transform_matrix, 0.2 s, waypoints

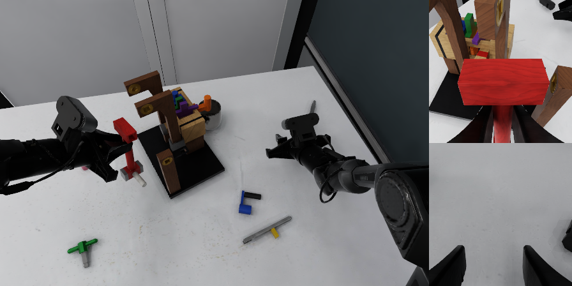R 477 -322 68, 84 2 -54, 7 -100 7, 43. L 423 82 203, 46 -70 -54, -83 -55 1, 16. Camera 81 -54 646, 57 -9 -81, -16 -99 0
right matrix: 0.533 0.066 0.844 0.477 0.094 -0.995 0.019 -0.322 0.841 0.069 -0.537 0.068; gripper: 0.043
left matrix: 0.311 -0.832 0.460 0.423 -0.444 -0.555 -0.704 0.082 0.840 0.014 -0.542 0.203; gripper: 0.016

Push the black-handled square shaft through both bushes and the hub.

right matrix: 0.530 -0.087 0.843 0.486 -0.004 -0.995 -0.100 -0.363 0.848 0.050 -0.528 0.065; gripper: 0.044
left matrix: 0.225 -0.885 0.407 0.446 -0.406 -0.465 -0.787 0.091 0.886 0.012 -0.464 0.219; gripper: 0.000
